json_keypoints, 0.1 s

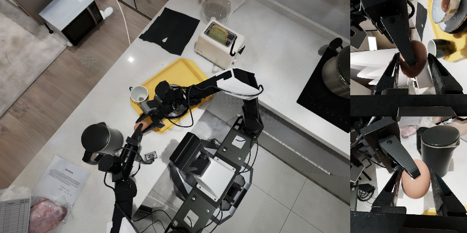R 383 21 230, 31 91 -27, 91 -36 -20, 44. L 379 26 227, 29 -94 -18, -5 17 -98, 44. Camera 207 29 911, 13 -18 -98, -80 -59 0
{"right": {"points": [346.5, -88.4, 262.7, 354.1, 32.8, 236.3, 412.3, 9.5, 223.5]}, "left": {"points": [344.8, 138.8, 248.0, 377.7, 31.3, 195.0, 381.1, 20.4, 258.5]}}

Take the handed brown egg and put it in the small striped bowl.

{"right": {"points": [346.5, -88.4, 262.7, 357.1, 31.5, 235.6, 409.2, 10.7, 224.2]}, "left": {"points": [344.8, 138.8, 248.0, 377.8, 31.0, 196.7, 381.0, 20.7, 256.8]}}
